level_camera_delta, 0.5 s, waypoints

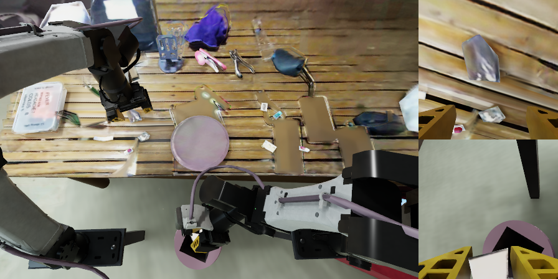R -33 571 -36, -65 62 -43, -21 40 89, 29. L -211 510 286, -1 100 -2, 93 2 37, 58. Camera 1037, 1 93 37, 100 -1 0

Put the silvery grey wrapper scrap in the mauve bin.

R496550476493501499498 L489493521501486499501
